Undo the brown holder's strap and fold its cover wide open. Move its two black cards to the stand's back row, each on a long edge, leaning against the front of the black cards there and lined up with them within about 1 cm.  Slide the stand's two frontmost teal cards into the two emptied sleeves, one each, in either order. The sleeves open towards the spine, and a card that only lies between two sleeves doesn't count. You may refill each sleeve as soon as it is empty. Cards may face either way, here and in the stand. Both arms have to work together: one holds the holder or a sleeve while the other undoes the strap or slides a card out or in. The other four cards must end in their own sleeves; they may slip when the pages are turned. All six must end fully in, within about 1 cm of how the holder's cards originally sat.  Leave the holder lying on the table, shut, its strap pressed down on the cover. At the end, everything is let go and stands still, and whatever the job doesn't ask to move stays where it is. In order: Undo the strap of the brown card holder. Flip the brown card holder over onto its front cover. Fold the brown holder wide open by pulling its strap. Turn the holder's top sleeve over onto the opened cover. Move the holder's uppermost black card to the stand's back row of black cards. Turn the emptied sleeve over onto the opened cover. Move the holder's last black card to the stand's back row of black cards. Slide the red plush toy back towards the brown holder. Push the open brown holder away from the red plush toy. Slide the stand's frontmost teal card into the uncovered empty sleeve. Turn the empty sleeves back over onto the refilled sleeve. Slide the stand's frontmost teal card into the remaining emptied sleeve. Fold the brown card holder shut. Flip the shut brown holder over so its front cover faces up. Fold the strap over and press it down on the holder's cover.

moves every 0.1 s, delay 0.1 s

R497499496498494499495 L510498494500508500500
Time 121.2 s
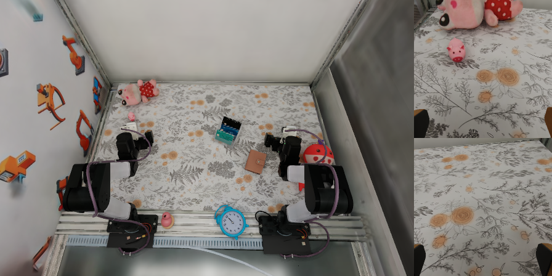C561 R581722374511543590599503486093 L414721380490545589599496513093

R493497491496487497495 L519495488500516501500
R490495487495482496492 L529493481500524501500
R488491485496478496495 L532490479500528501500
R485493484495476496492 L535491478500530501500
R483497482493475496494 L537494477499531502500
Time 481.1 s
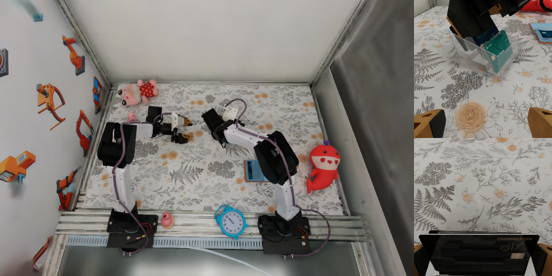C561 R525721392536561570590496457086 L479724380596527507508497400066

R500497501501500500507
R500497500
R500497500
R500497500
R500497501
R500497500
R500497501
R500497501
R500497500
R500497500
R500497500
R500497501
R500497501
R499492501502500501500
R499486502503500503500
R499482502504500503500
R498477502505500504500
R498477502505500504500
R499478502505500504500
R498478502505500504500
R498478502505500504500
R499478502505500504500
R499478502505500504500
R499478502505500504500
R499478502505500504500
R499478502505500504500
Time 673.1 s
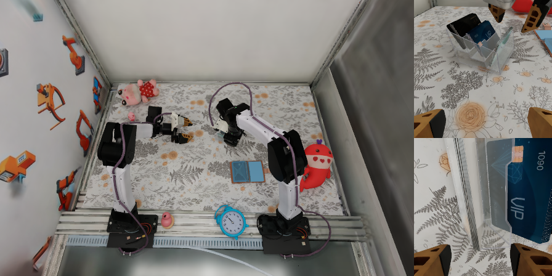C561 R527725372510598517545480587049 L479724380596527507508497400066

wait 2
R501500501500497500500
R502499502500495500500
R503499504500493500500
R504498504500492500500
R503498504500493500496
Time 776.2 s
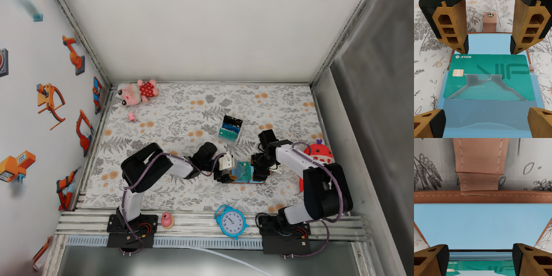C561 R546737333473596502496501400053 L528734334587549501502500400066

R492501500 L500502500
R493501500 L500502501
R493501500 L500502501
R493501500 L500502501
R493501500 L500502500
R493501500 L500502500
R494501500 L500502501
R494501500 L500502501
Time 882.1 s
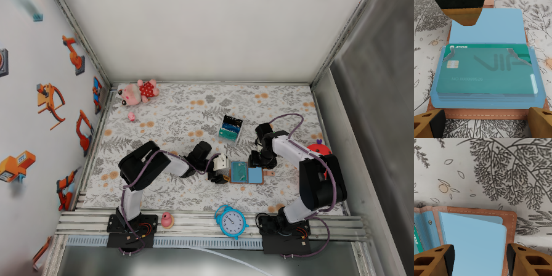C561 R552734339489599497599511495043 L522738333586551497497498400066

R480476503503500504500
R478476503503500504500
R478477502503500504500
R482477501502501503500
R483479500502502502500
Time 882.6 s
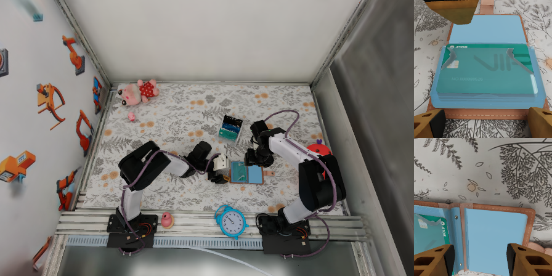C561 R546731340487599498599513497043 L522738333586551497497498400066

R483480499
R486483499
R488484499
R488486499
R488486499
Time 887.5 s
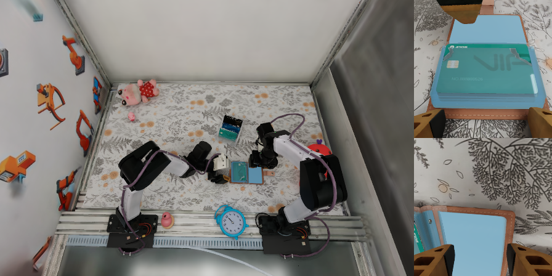C561 R552735339487599497599513495043 L522738333586551497497498400066

R503506501
R503507501
R503506501
R503505501
R503504500
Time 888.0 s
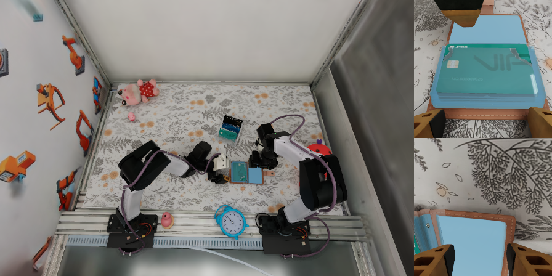C561 R552736339486599499599513496043 L522738333586551497497498400066

R503503500
R503503500
R503503500
R503503500
R503503500
R503503500
R503503499
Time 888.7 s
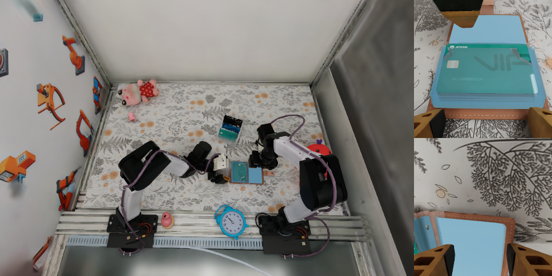C561 R553737339486599499599514496043 L522738333586551497497498400066

R502501499
R500500500
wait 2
R500501500
R500502500
R500504500
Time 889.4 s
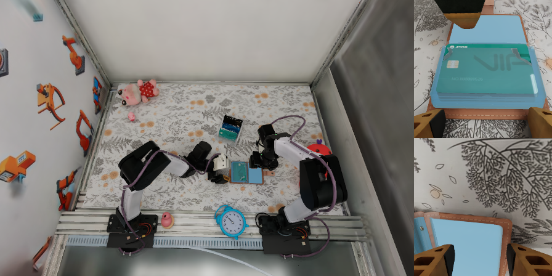C561 R553737339486599499599514496043 L522738333586551497497498400066

R499504500
R499503500
R499503500
R500502499
R500502499
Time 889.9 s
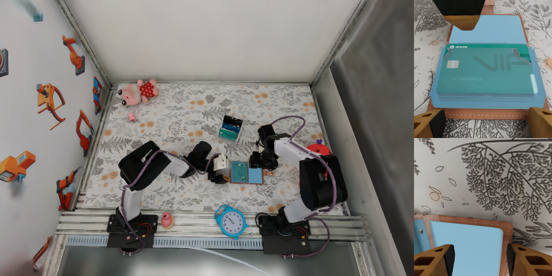C561 R553738340486599500599514496043 L522738333586551497497498400066

R500502498
R500502499
R500502499
R500502499
R500502499
R500502499
R500502499
R500502499
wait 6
R498501499
R496501499
R494501499
R492501498
R493500499
R493500499
R493499498
R492499499
R492498499
R492498499
R492497499
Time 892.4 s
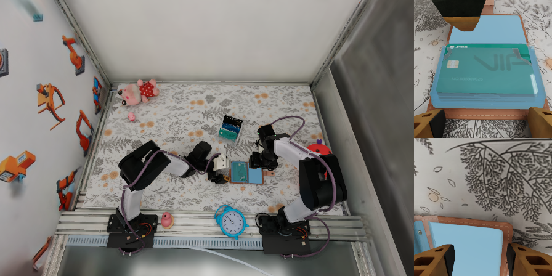C561 R553738340487599500599513496043 L522738333586551497497498400066

R493497499
R493496499
R492496499
R492495499
R493494499
R492492499
R492491499
R493490499
R493489499
R495488500
R496487500
R495487501
R495487503
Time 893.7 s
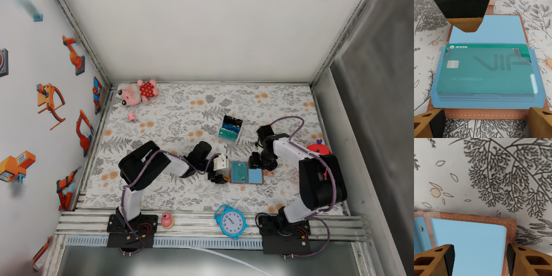C561 R553738338486599499599514496043 L522738333586551497497498400066

R495487503
R495487503
R495488503
R495488503
R495488503
R495488503
R495488503
R496489503
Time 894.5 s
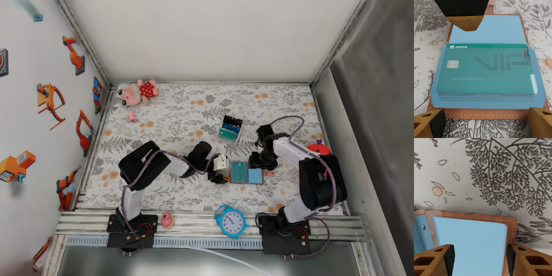C561 R552737339486599499599514496043 L522738333586551497497498400066

R498492501
R499494500
R499495500
R499495501
R499495502
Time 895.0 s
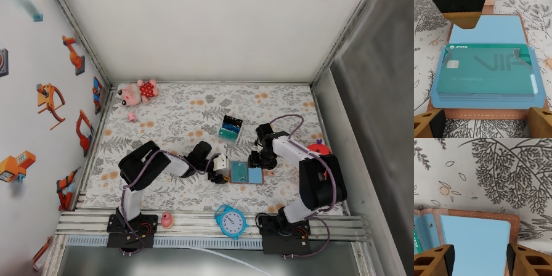C561 R552736339486599498599513495043 L522738333586551497497498400066

R499495502
R499495502
R499495502
R499495502
R499495502
R499496502
R500498501
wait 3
R502502500
R504504500
R505506500
R507508500
R506509500
R506510500
R505511499
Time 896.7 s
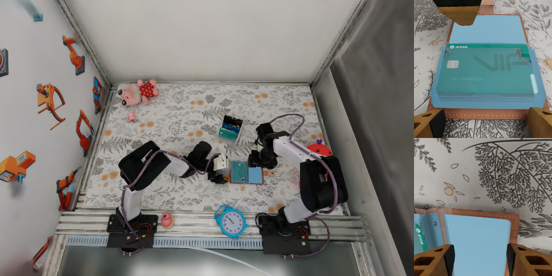C561 R551735340486599500599514495043 L522738333586551497497498400066

R505512499
R505513498
R505513499
R505513499
R505512499
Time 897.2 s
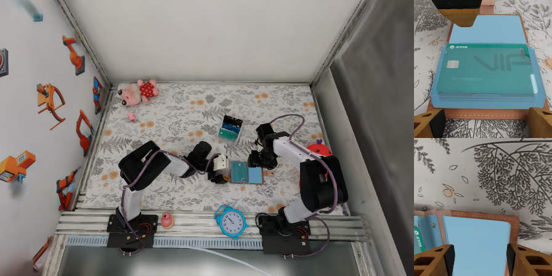C561 R551735340486599501599514496043 L522738333586551497497498400066

R505512498
R505512497
R505512497
R505512497
R505512498
R505512498
R505511497
R505511497
R505511497
R505512497
R505512497
R505510498
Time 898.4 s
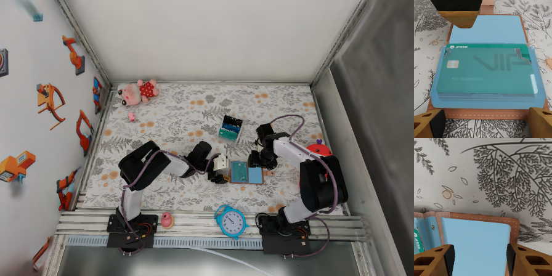C561 R552736339486599500599514496043 L522738333586551497497498400066

R504508499
R504508499
R503508499
R503508499
R503508499
R503508499
R503508499
R503508498
R503507498
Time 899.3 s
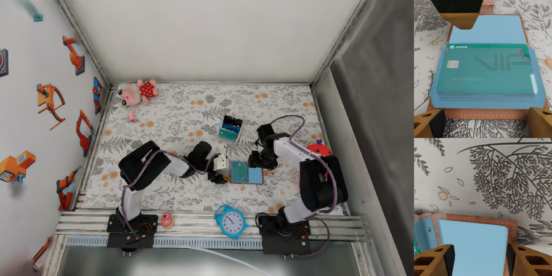C561 R552737340486599500599514496043 L522738333586551497497498400066

R501504499
hold
hold
hold
R501502499
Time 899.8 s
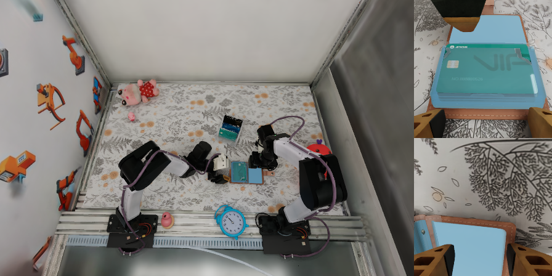C561 R553738340486599500599514496043 L522738333586551497497498400066

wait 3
R499501499
R497501499
R496501499
R494501499
R495501499
R496501499
R496501499
R496501499
R496501499
R496501499
R496501499
R496501499
R496500499
R497500499
R497500499
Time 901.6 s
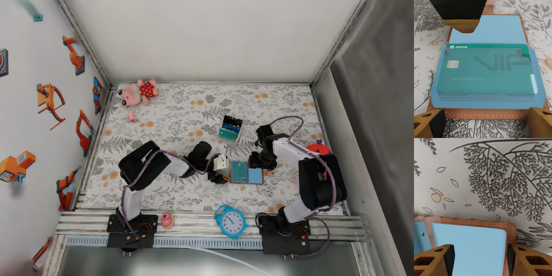C561 R552738340488599500599512495043 L522738333586551497497498400066

R497500499
R497500499
R497500499
R497500499
R497500499
R497500499
R497499499
R497499499
R497499499
R497499499
R497499499
R497499499
R498499499
R498499499
R498499499
R498499499
R498499499
R498499499
R498499499
R498499499
R498499499
R498498499
R498498499
R498498499
R498498499
R498498499
R498498499
R498498499
R498498500
R498498499
R498498499
R498498500
R498498500
R498498500
R498498500
R498498500
R498498500
R498498500
R498498500
R498498500
R498498500
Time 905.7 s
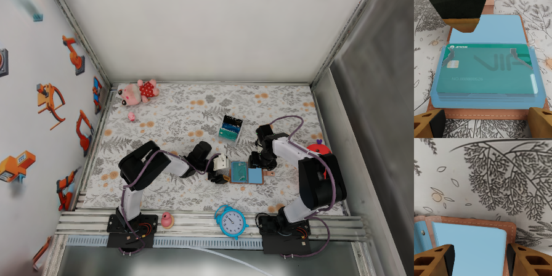C561 R552738340488599500599512495043 L522738333586551497497498400066

R499499500
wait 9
R499499500
R499498500
R499498500
R499498500
R499498500
R499498500
R499498500
R499498500
R499498500
R499498500
R499498500
R499498500
R499498500
R499498500
R499498500
R499497500
R499496500500500502500
R499495500
R499494500500500503500
R499494500500500505500
R499494500501500507500
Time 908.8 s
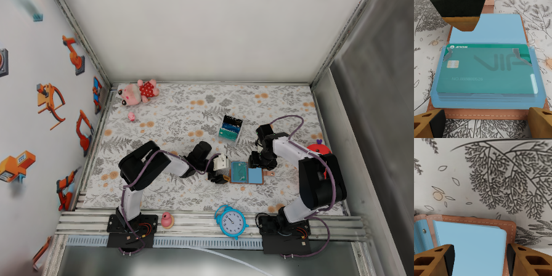C561 R552737339486599499599514495043 L522738333586551497497498400066

R499493500501500508500
R499493500501499509500
R499493500502499509500
R499493500502499509500
R499493500503499509500
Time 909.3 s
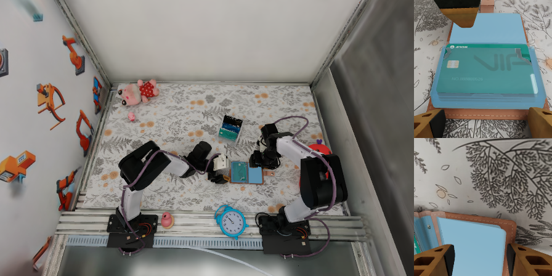C561 R552736339477597498597523494043 L522738333586551497497498400066

R499494500503499509500
R499495500503499509500
R499496500503499508500
R499496500503499508500
R499496500503499508500
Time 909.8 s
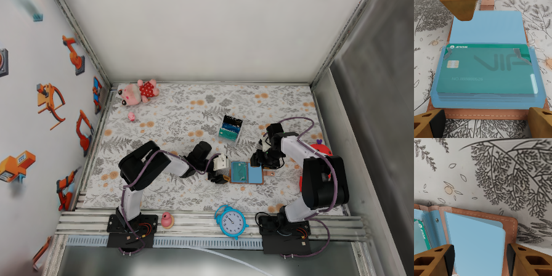C561 R552735339468595498595532493043 L522738333586551497497498400066

R499497500504499507500
R499498500504499505500
R499498500504499503500
R499499500503499502500
R499500500503499502500
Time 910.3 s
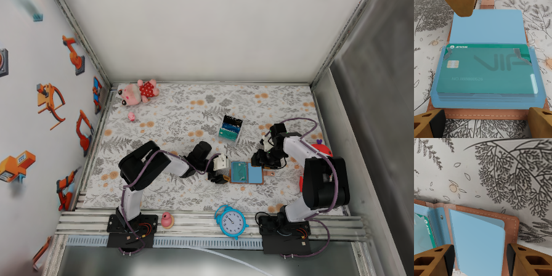C561 R552734339464593498593536494043 L522738333586551497497498400066

R499500500503499502500
R499499500503499504500
R499498500503499506500
R499497500503500508500
R499497500503499509500
R499497500503499509500
R499498500503499509500
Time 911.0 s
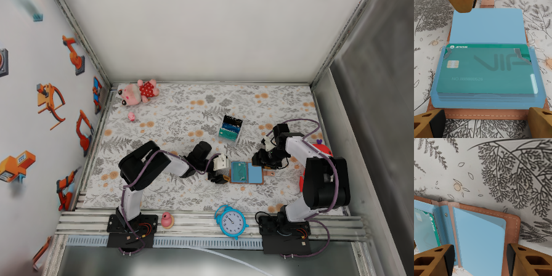C561 R552733339457590499590543493043 L522738333586551497497498400066

R499499500503499509500
R500499500503499509500
R500500500503499509500
R500501499503498508500
R500502499503498508500
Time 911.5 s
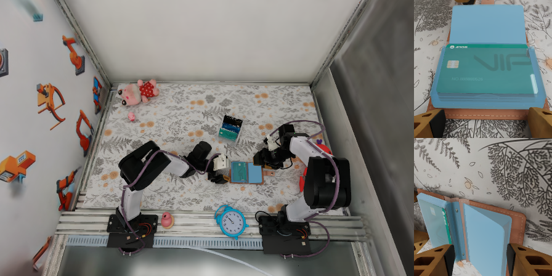C561 R552731340447585500585553493043 L522738333586551497497498400066

R501503499502498508500
R501504499502499508500
R502505499501499507500
R502506499501499504500
R502508499
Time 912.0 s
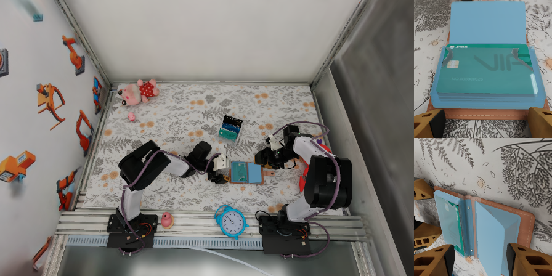C561 R551729340438579502578562494043 L522738333586551497497498400066

R503509498
R503509499
R503509499
R503510499
R503510499
R503510498
R503510499
R503510499
R503510499
R503510499
R503510499
R502508499501499501500
R502507499501499503500
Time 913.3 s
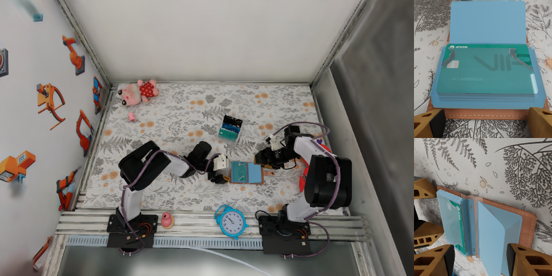C561 R551729340437578502578563495043 L522738333586551497497498400066

R501506499501499504500
R501506498500499504500
R506508498500499501500
R511510498500499498500
R513511497499500497500
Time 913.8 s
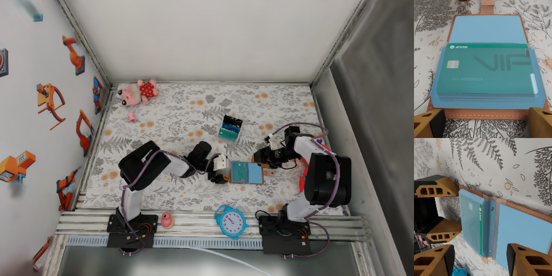C561 R547726340426568503567574497043 L522738333586551497497498400066

R514511497499500496500
R515511497499501496500
R515511497499501496500
R516513497498501494500
R516514496498500492500
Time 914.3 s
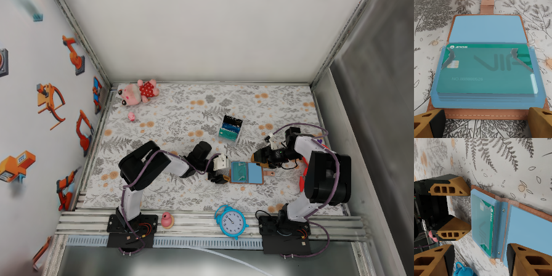C561 R546724341421562503562579498043 L522738333586551497497498400066

R517515496498500491500
R517515497498500490500
R517516497498501490500
R518516497498501490500
R518516498498501489500
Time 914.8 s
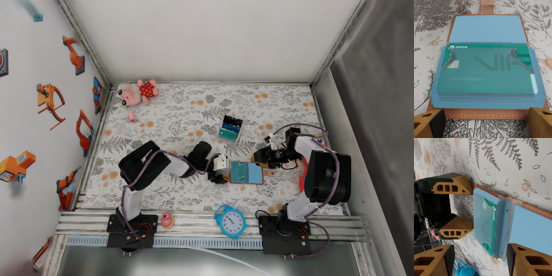C561 R545724340421561503561580499043 L522738333586551497497498400066

R518516498498501489500
R518516498498501489500
R518516498498501489500
R518516498498501489500
R518516498498501489500
R516516497498500489500
R514515496498499490500
R511513496498499491500
R510512496498499491500
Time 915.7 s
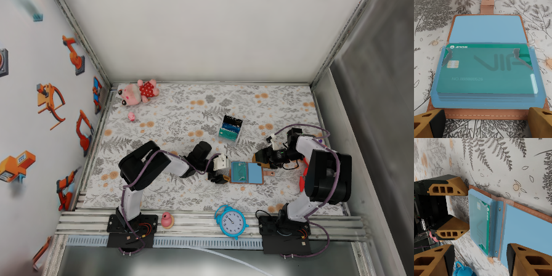C561 R547725340421562504562579497043 L522738333586551497497498400066

R510511496498499491500
R510511496498499491500
R509511496498499492500
R509511496498499492500
R509510497498499492500
R509510497498499492500
R509510497499499492500
R509510497499499492500
R509510497499499492500
R509510497499499492500
R509510497499499492500
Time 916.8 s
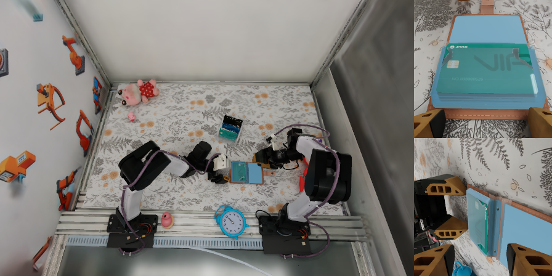C561 R548726340422563503563578497043 L522738333586551497497498400066

R508509497499499492500
R507507498499500494500
R505505498499500496500
R503503498
R502503499
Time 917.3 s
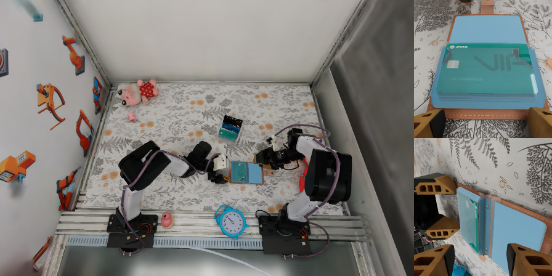C561 R549727340425566502566575497043 L522738333586551497497498400066

R502503499
R502503498
R502502498
R502502499
R502502499
R502502499
R502502499
R502502499
R501502499
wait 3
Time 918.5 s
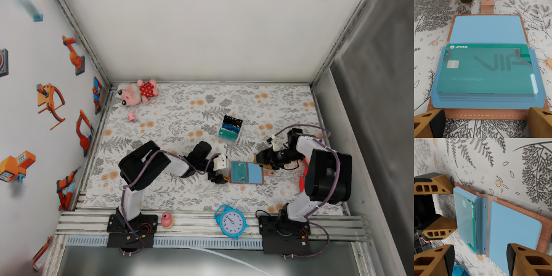C561 R550728340426567502567574497043 L522738333586551497497498400066

R501503499500498493500
R502505499499496486500
R502506499499494481500
R501504501500493478500
R503502503501493476500
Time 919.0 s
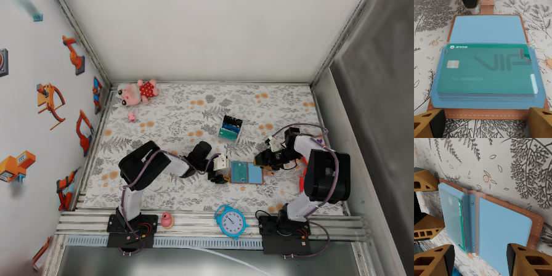C561 R550731338436577496577564499043 L522738333586551497497498400066

R505501503502494475500
R506500503502495475500
R507500503502495475500
R507500504502497478500
R507501505502499480500
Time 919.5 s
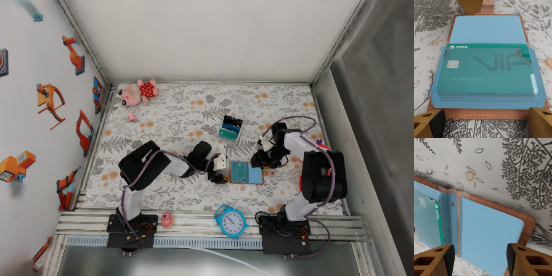C561 R551734338461591489591540508043 L522738333586551497497498400066

R506503505501501482500
R505504505501501483500
R504506505500501484500
R505508504500501484500
R504506504500501487500
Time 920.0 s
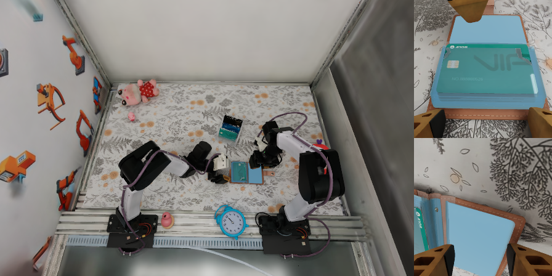C561 R552736338478597487597523509043 L522738333586551497497498400066

R503502504501501491500
R502499505501502495500
R501499505501501496500
R500499505501501497500
R499499504
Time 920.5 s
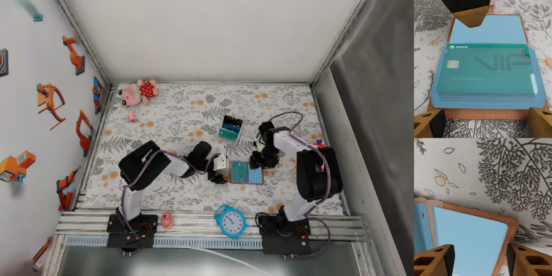C561 R553737338484598486598517508043 L522738333586551497497498400066

R499499504
R499499504
R499499504
R499499504
R499499504
R498499503
hold
